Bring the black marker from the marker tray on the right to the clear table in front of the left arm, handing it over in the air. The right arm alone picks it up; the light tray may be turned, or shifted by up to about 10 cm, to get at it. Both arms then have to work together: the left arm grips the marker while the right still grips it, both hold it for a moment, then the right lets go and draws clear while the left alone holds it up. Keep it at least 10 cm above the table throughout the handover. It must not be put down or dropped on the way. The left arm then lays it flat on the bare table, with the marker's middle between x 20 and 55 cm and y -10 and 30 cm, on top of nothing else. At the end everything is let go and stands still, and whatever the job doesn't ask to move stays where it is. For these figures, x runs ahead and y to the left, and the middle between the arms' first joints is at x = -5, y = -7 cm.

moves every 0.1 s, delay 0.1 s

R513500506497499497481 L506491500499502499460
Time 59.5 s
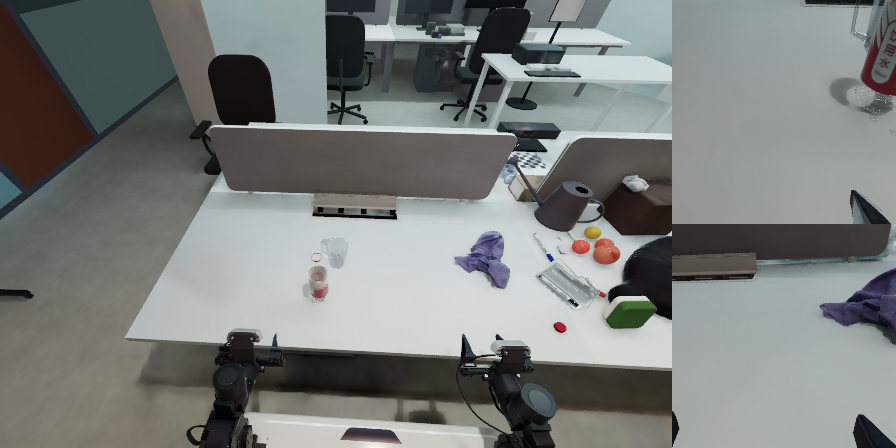C546 R598678326494517598600505505087 L453689331507534594600495494088

R526501511493498495481 L511481500497504497460
R531494514494495493489 L515474501496506495471
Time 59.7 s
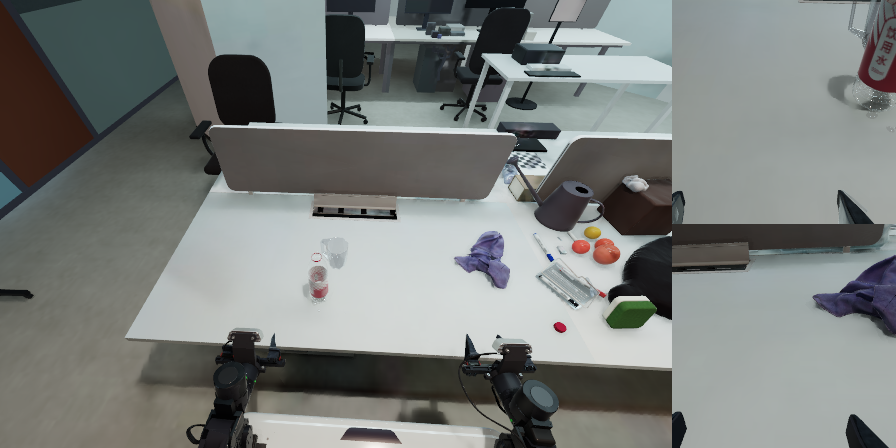C546 R604682327497526597600505502070 L455687331510536593599495491056

R529489515495493492500 L516476501495507494490
R530491516495493491500 L518479500494509493500
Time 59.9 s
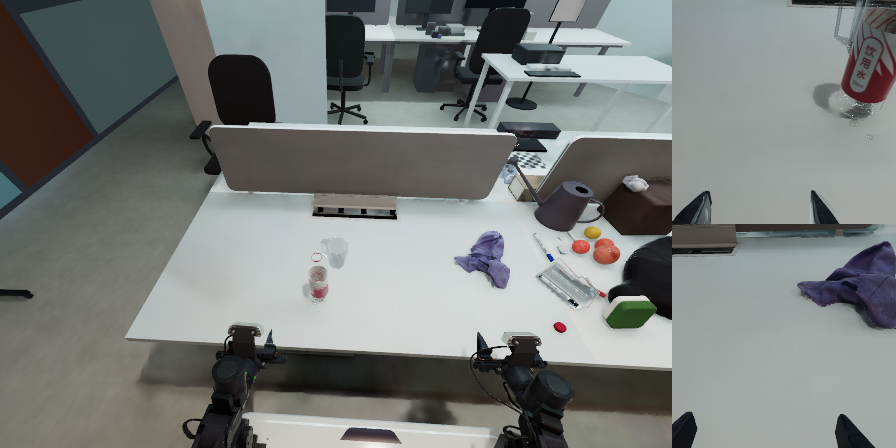C546 R611681329495531595600502504069 L457682331514538591599491488046

R520493511497495493500 L513485500496507495500
R522495511497495493500 L515485500496507495500
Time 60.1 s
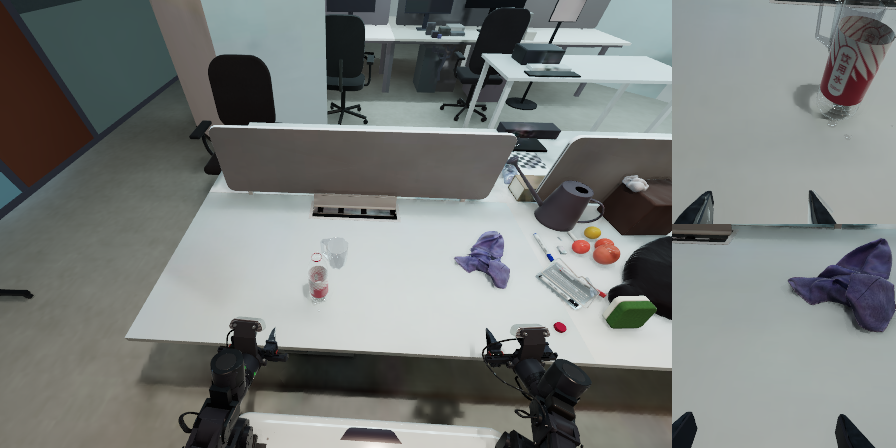C546 R615680331494534594600500506069 L460679331519540590598488484046

R528496513494495492500 L517484501494507495500
R534497514492496491500 L521479502494509493500
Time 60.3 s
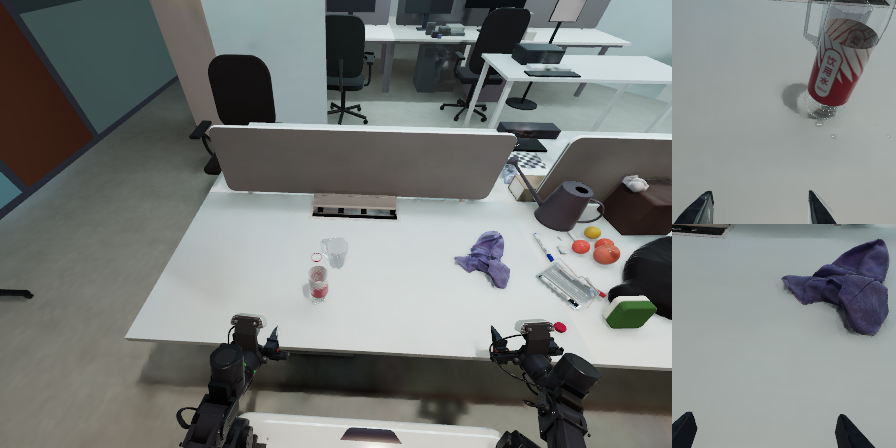C546 R620680333493538592600497509069 L462677331523543587597485481046

R522498509495496494500 L515486501496506495500
R521501508494496494500 L516487500496507495500
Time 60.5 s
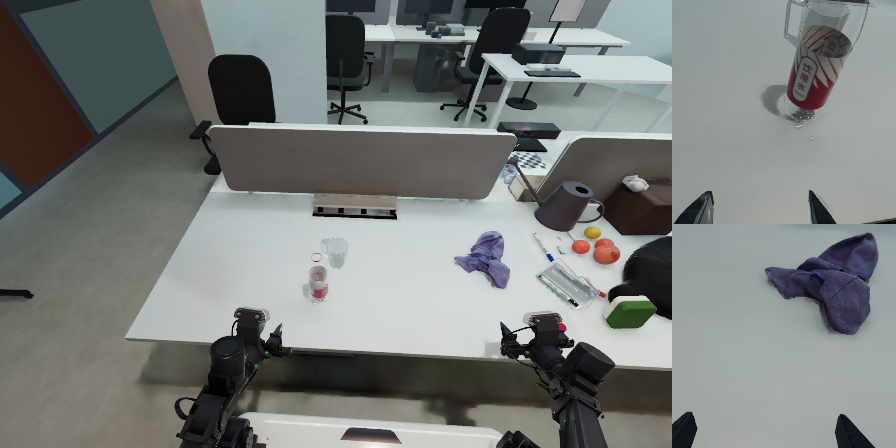C546 R627679336494543590599492511069 L466672331530545584595480477046

R527501510492496494500 L519485501495508494500
R534500512491496493500 L522481502494509493500
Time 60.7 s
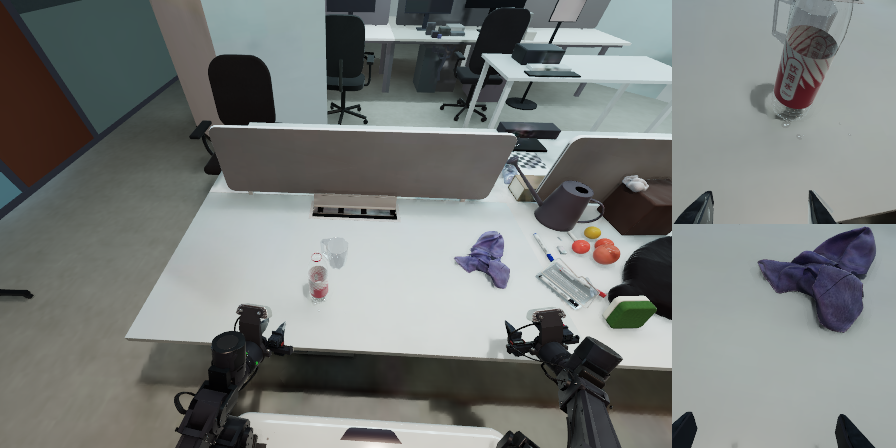C546 R631680337493547588599490513069 L468671331533547582594478475046

R522501508494496495500 L516487501496506495500
R521502507493496495500 L517488501496506495500
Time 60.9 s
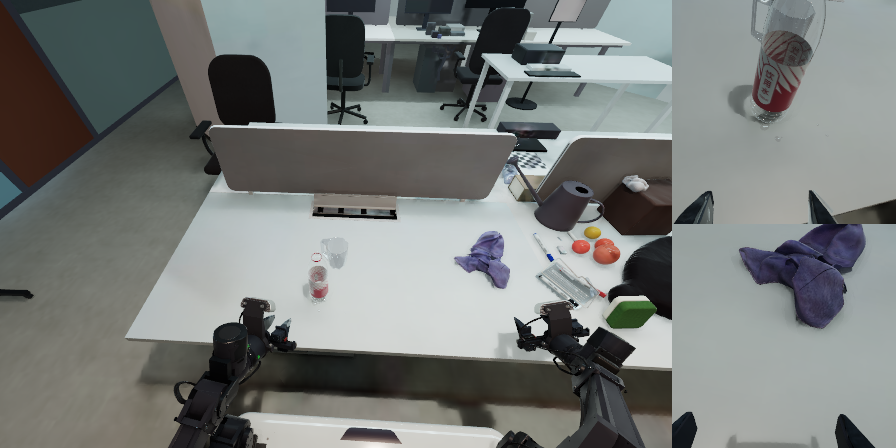C546 R638680340494553585598486516069 L473667332540548578591472471046

R527501510492496494500 L520486502494508494500
R534501512491497493500 L524482503494509493500
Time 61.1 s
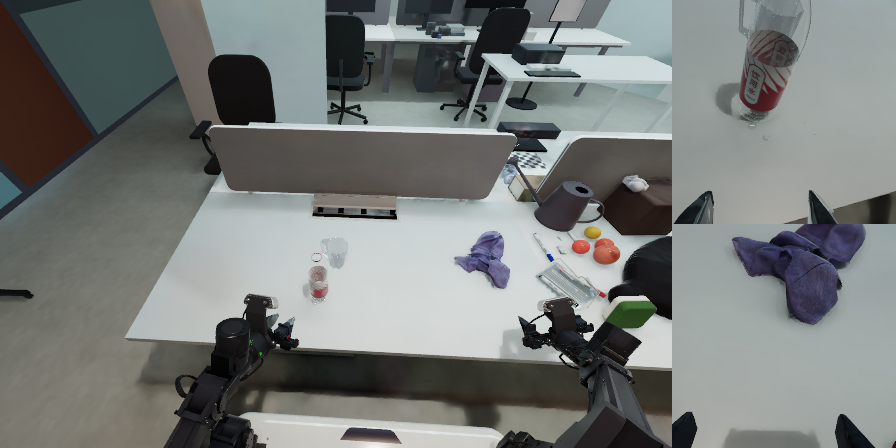C546 R643680342494557582597484519069 L476665332544550574589468468046

R523502506493498495500 L518488501496507495500
R523503506492498495500 L518489500496507495500
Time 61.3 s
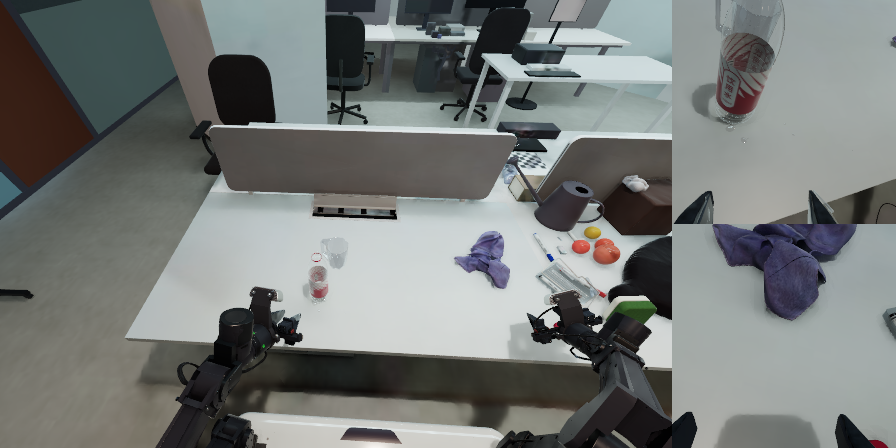C546 R648680344495560580596482520069 L479663332548551571587465466046

R529503509491497494500 L521488502495508494500
R535503511490497493500 L525484503494509493500
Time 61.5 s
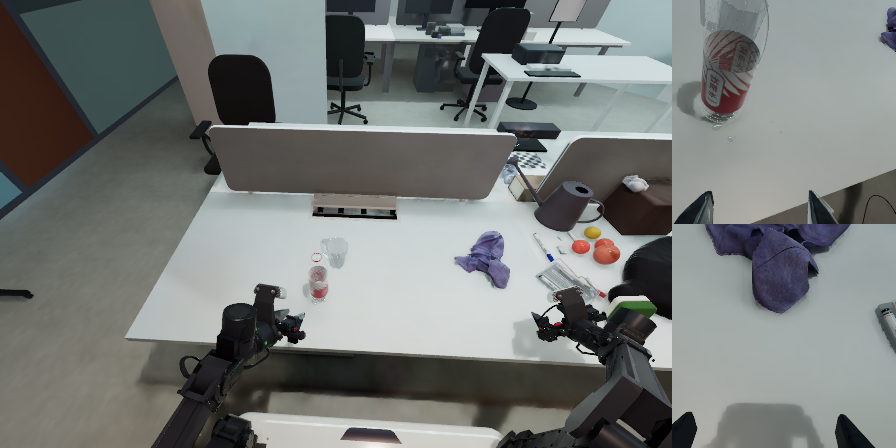C546 R655680346496565576595479523069 L483661333554552567584461463046

R523503505492497496500 L518489501496507495500
R522504505492497496500 L519489501496507495500
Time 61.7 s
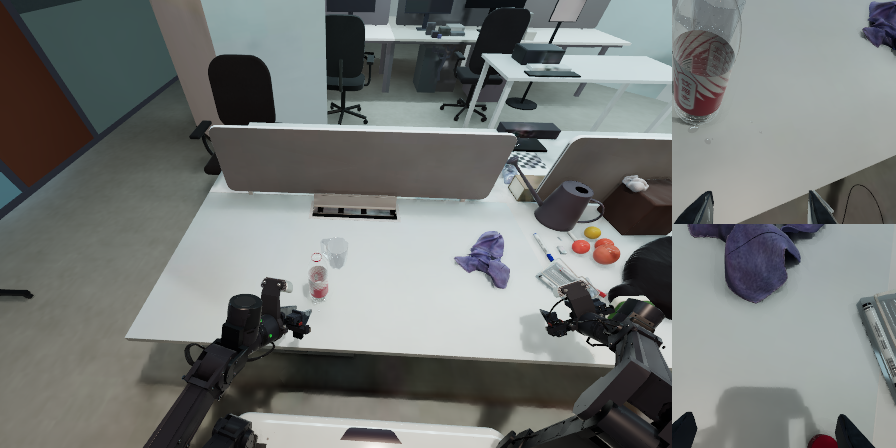C546 R661681348497569572594477526069 L487659333558553562581457460046

R528504508491497495500 L523489503495508494500
R534505511490497493500 L526487504494509493500
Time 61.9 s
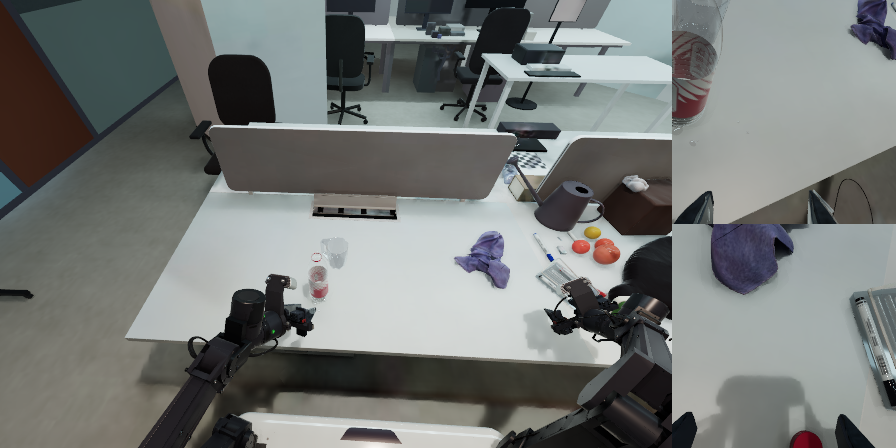C546 R666682350498573568593476529069 L491657333562553558578453459046

R522504506493498495500 L518490502496506494500
R521505505492498496500 L519491502496507494500
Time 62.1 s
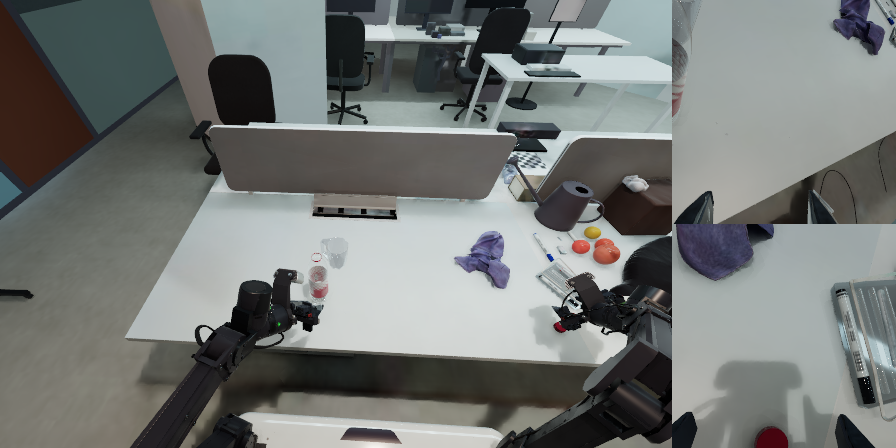C546 R672683352500576565591473532069 L494656334566553553575449457046

R527505509491497495500 L523490503495508494500
R534507511490497494500 L528488504495509493500
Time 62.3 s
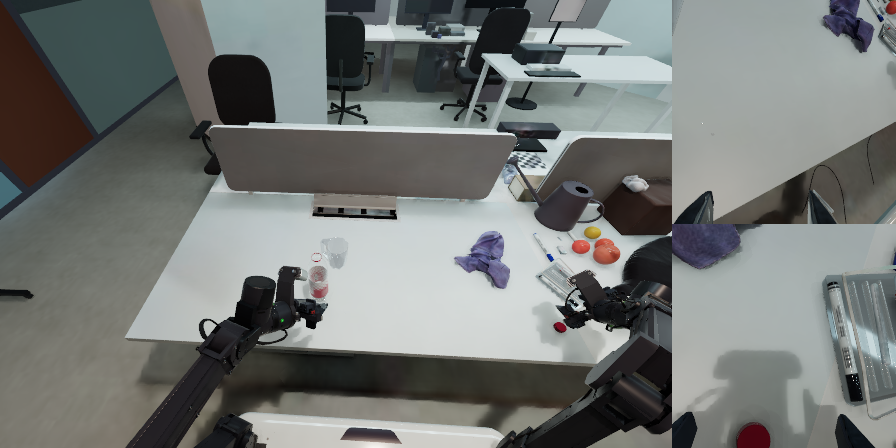C546 R677683354501579561590472534069 L498655335570553548572446456046

R521507505492498496500 L520489502497507494500
R520509506492498496500 L520491503496507494500
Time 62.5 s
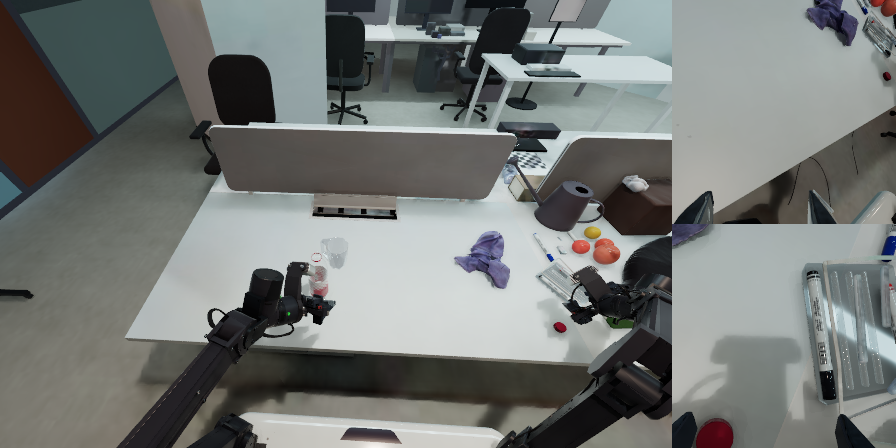C546 R683685356503582557588471537069 L503654335573553543568442455046

R522509509492498495500 L522491504496507494500
R523511510491498495500 L522492504496508494500
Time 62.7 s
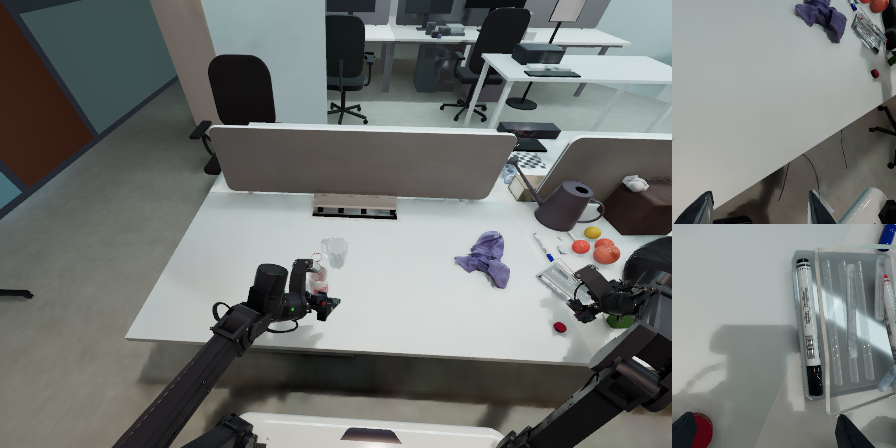C546 R688687358506585553587470539069 L506653336576552539565439455046

R517509507492498496500 L519492503497507494500
R510505504495498498500 L513492502498505495500
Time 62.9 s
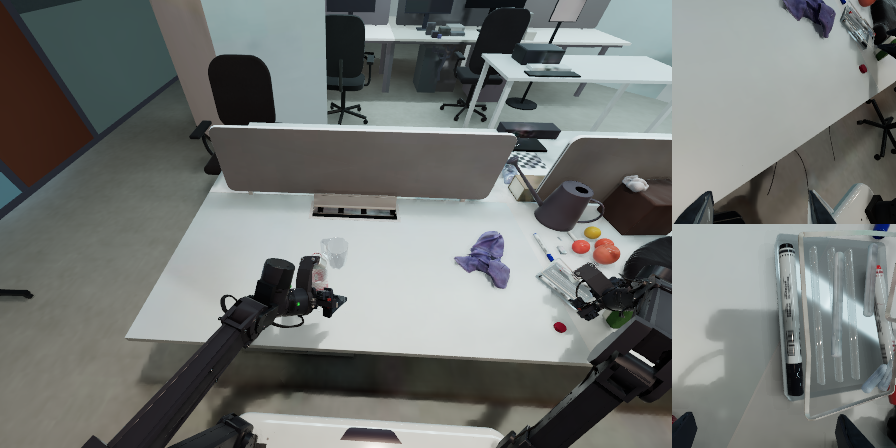C546 R692689360507587549585469542069 L509652337579551534561436454046

R507506503496498499500 L512494502499504496500
R505507503496499499500 L511495502500503497500
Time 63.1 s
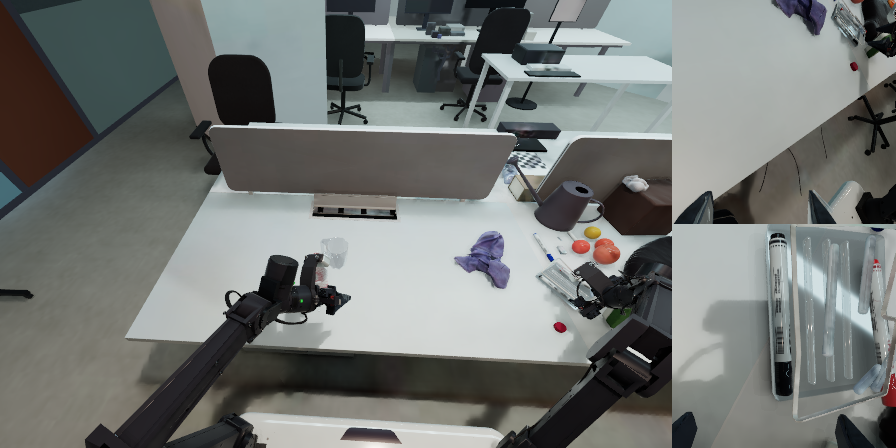C546 R694690361508588547585469543069 L511652337580550532560434454046

R504507503496499498500 L511495501500503497500
R503505503496499499500 L509494501500502497500
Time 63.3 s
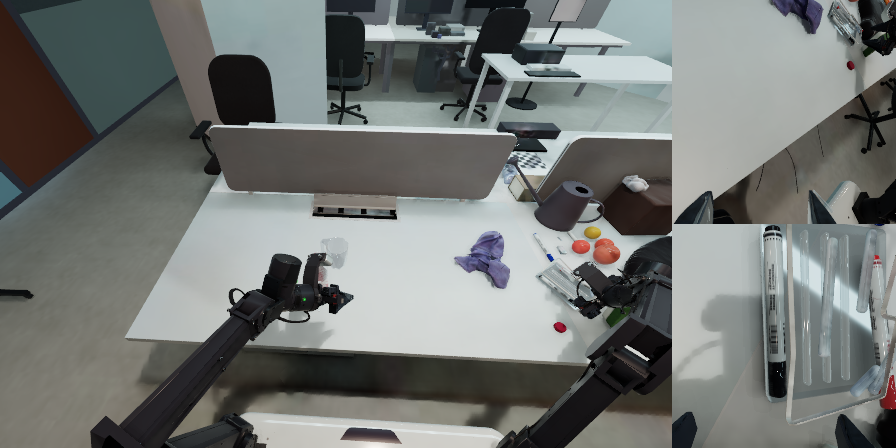C546 R695692361508589546584469544069 L512652337581550531559433454046

R503503503497499499500 L508494502500502497500
R503504501497499499500 L508495502500502498500
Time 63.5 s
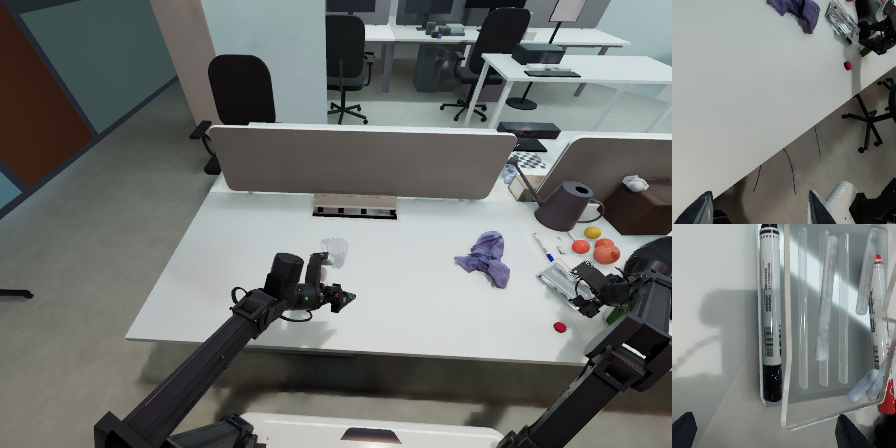C546 R696693362509589544583469545069 L514652338581549530558432454046

R503505501497499499500 L508495501500503498500
R503504502 L508495501501503498500
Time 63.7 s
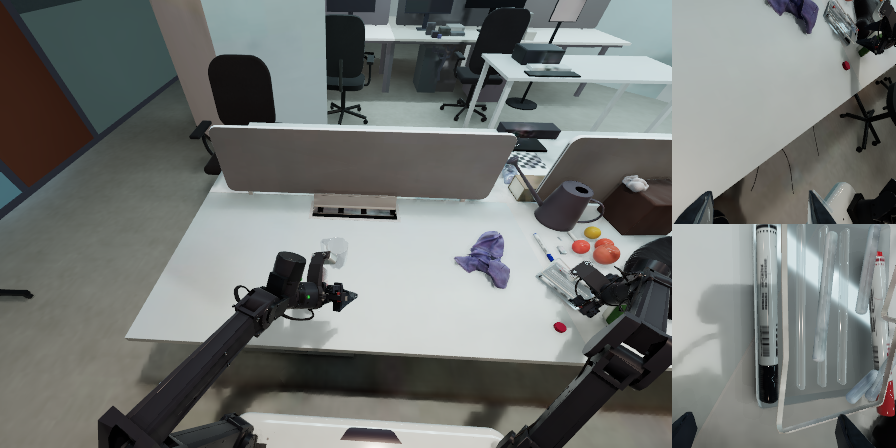C546 R697694363510590543583469546069 L515652338582550529557432454046

L505495500501502498500
L503495499
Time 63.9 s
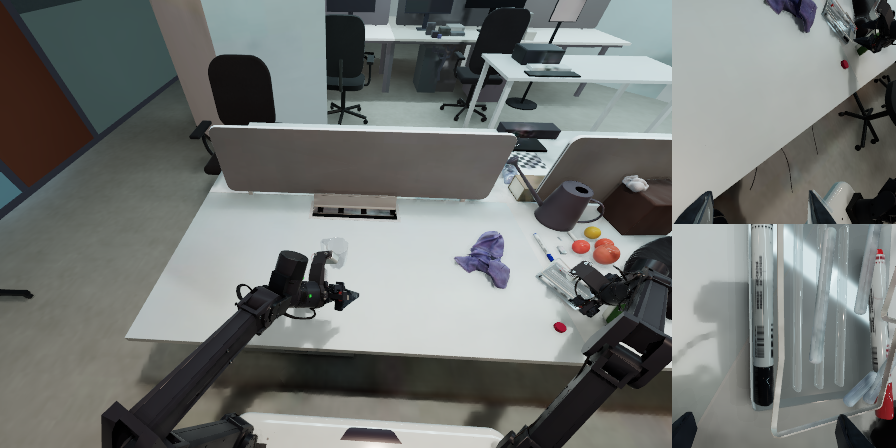C546 R698695363510590542583469547069 L516652338582549529557432454046

R498498499 L502495499
R498498499 L502495499
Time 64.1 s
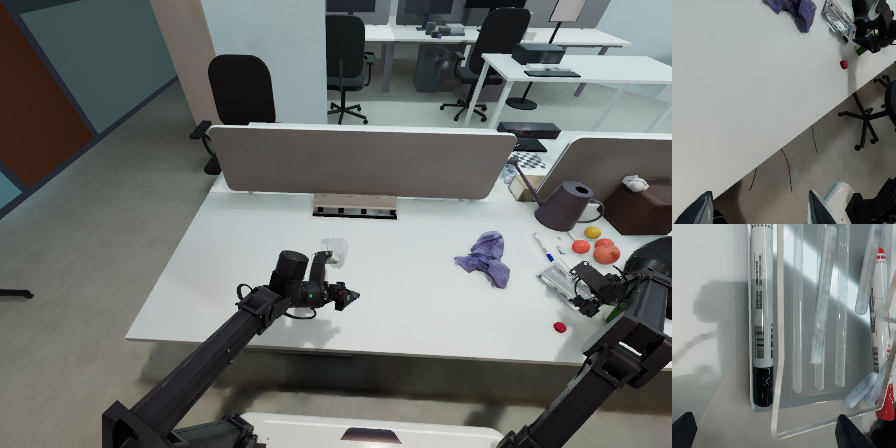C546 R698695363510590542583469547069 L516652338582549529557432454046

R498499499 L502495499
L502495499
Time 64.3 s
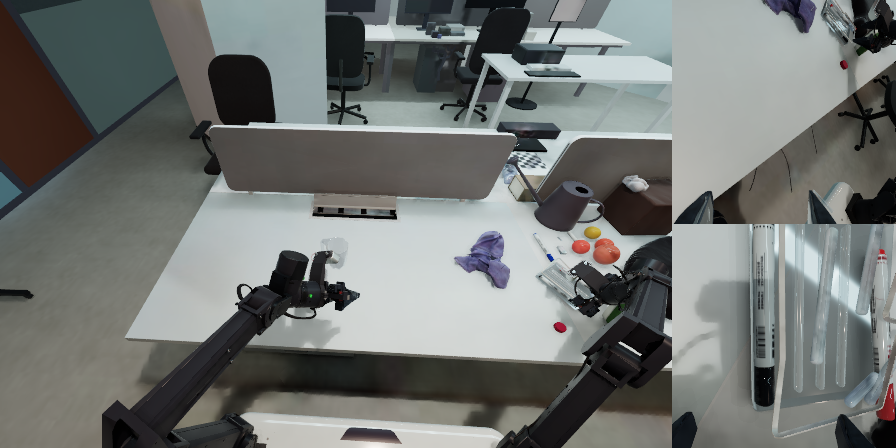C546 R697695363510590542583469547069 L516652338582549529557432454046

L502495499
L501497499
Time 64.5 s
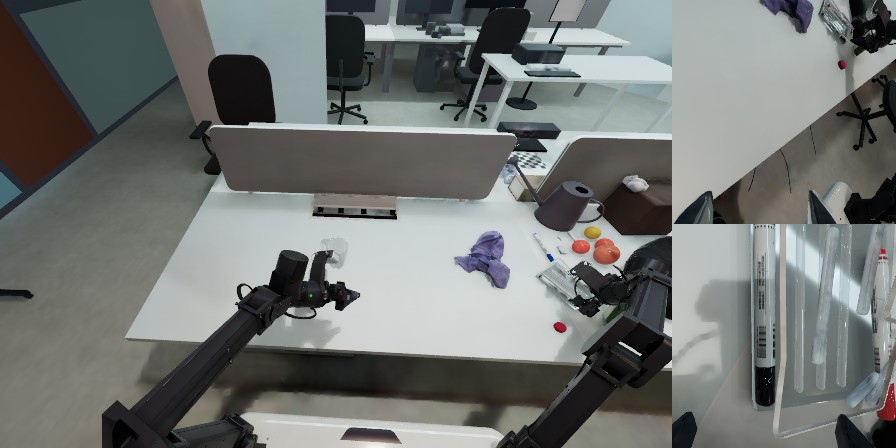C546 R697695363510590542583469547069 L516651338583548528556432453046

L500498499
hold
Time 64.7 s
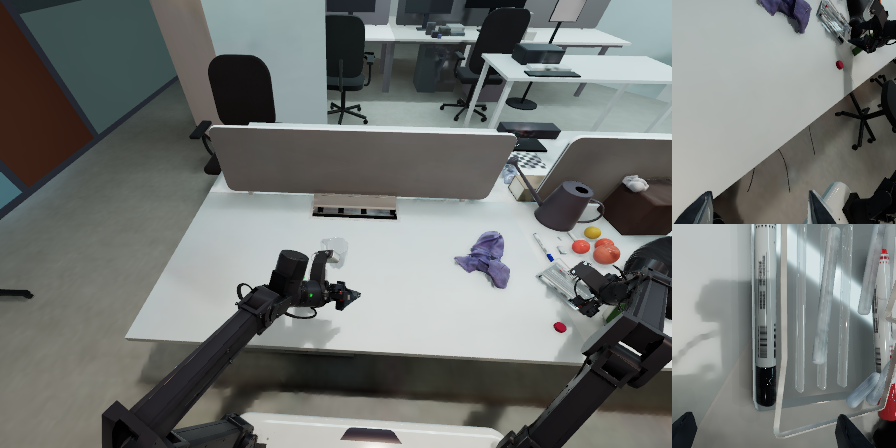C546 R697695363510591541583470547069 L516651338583548528556431453046

hold
hold
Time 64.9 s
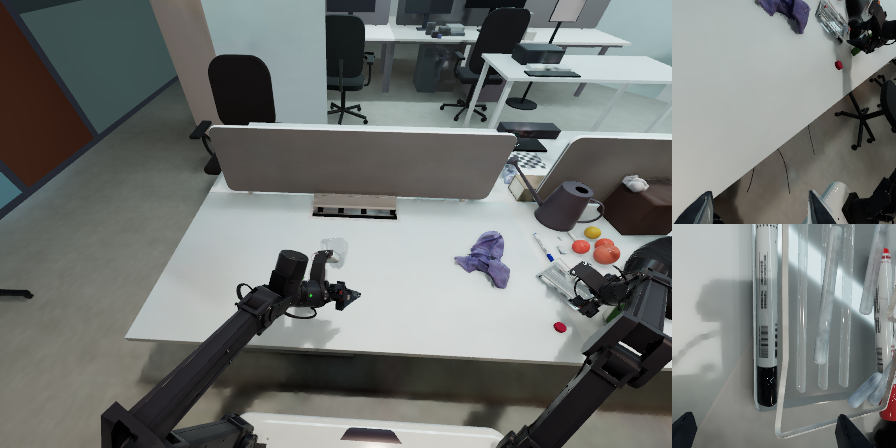C546 R697695363509591541583470547069 L516651338583548528555431453046

hold
R499501507496502496460
R497504514493504493460
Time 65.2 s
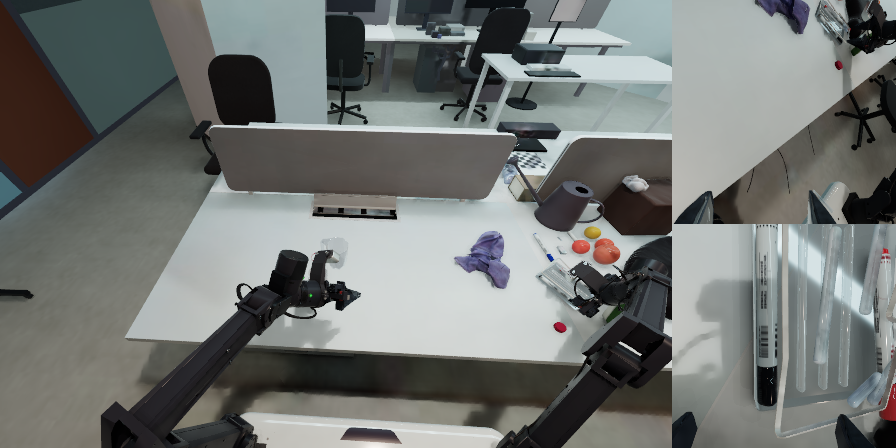C546 R698695363512591540583469547055 L516651338583548528555431453046

R496507520491505491473
R496513519490506492493
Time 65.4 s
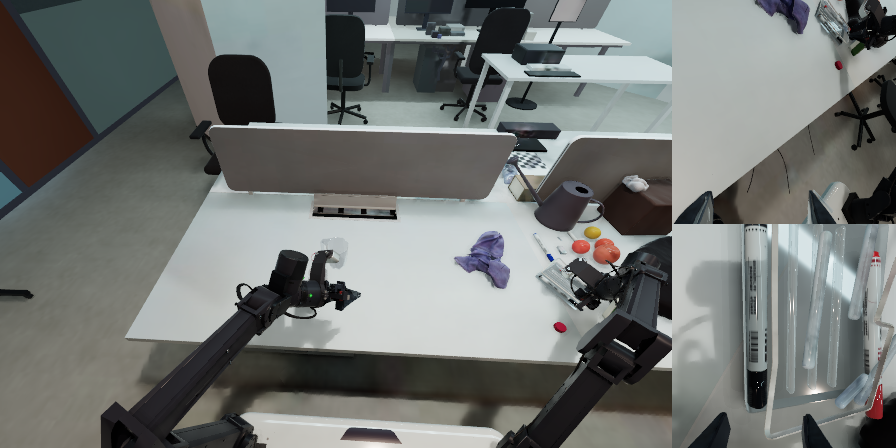C546 R696694368518592535581466548029 L516651338583548528555431453046

R499514516490507492500
R501513513490507491500
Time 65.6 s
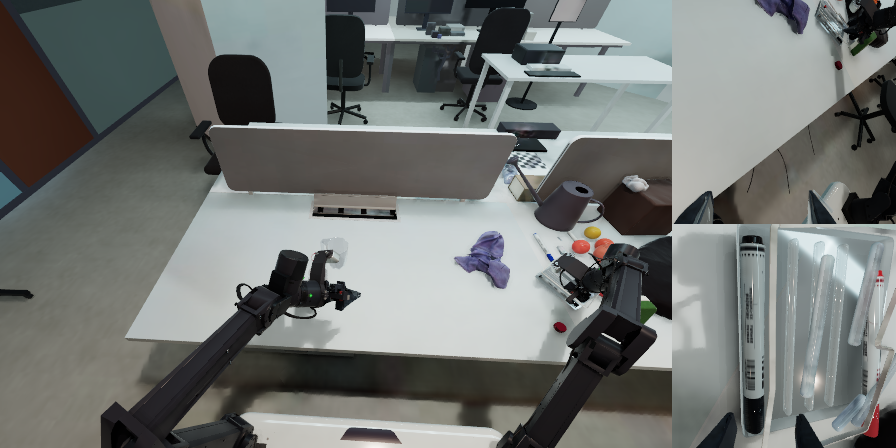C546 R696696372524593528580464548029 L516651338583548528555431453046

R501515513491506492500
R502518512491506493500
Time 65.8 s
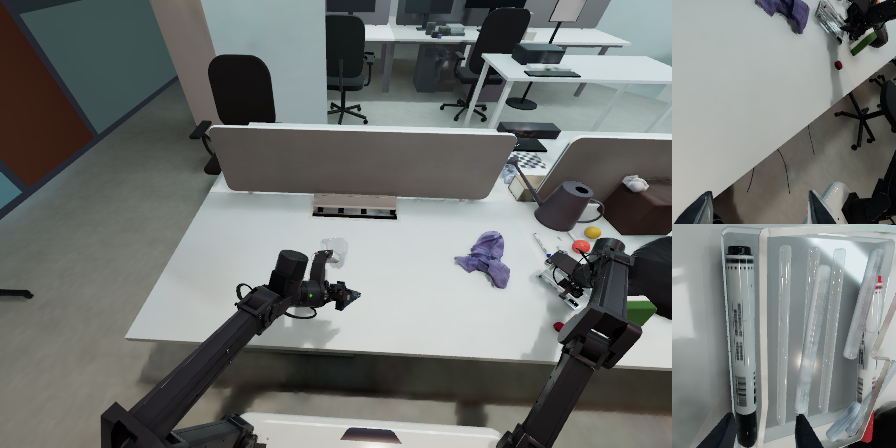C546 R696698375530593523579462548029 L516651338583548528555431453046

R504519506494505497500
R505519499496503500500
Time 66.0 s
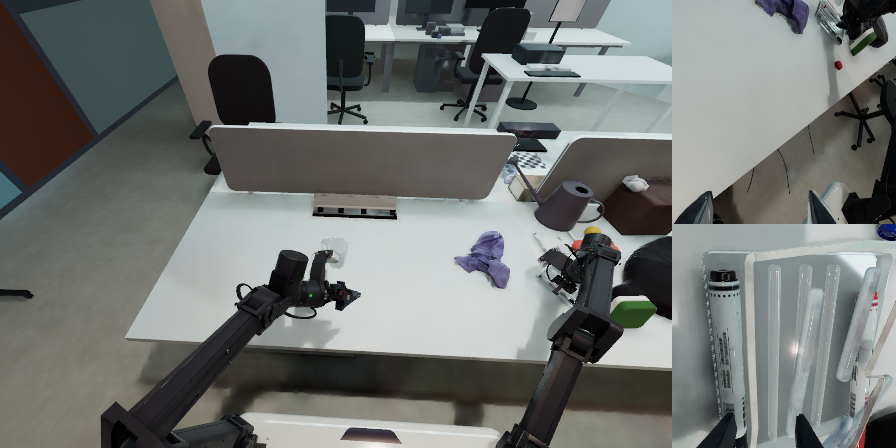C546 R696700378533592520579461548029 L516651338583548528555431453046

R508514494
R509510491
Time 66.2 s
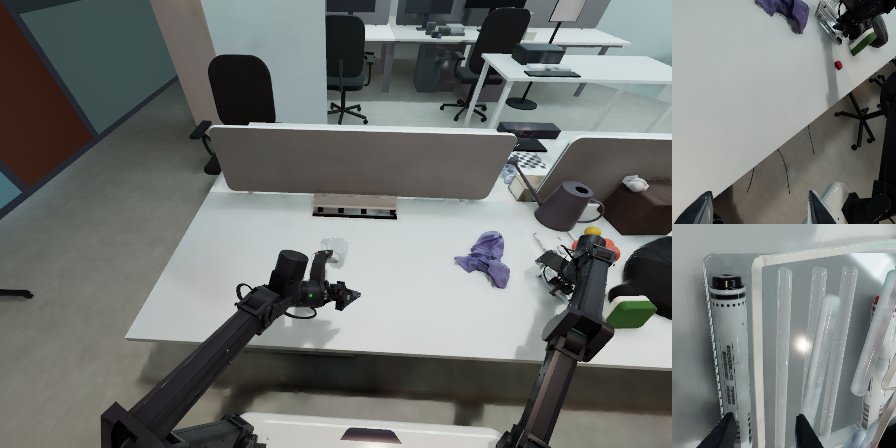C546 R697704377533593517580463547029 L516651338583548528555431453046

R508509490
R509501495502501498500
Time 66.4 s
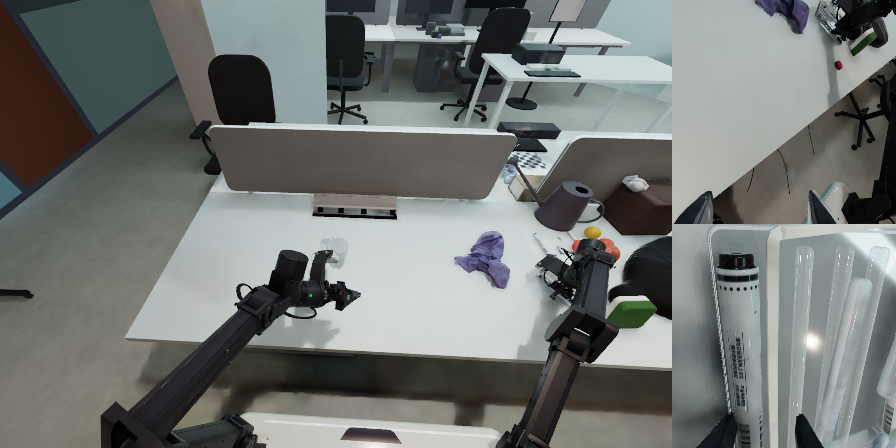C546 R697706374532594516581465547029 L516651338583548528555431453046

R509502496
R506503497
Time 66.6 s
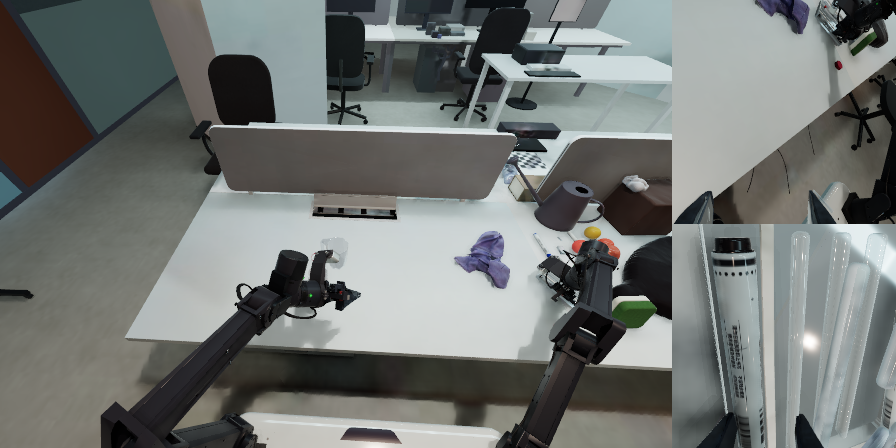C546 R698707373532593516581464547029 L516651338583548528555431453046

R505504497
R504505498
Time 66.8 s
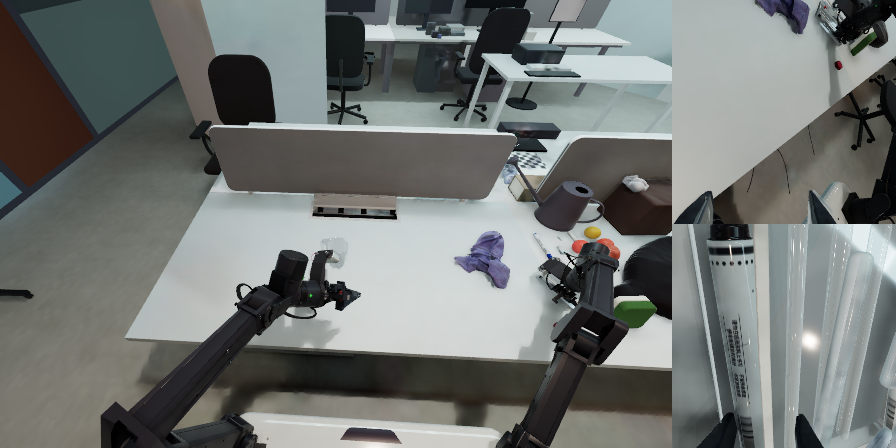C546 R699708373532593516581464547029 L516651338583548528555431453046

R504504499
R504501500
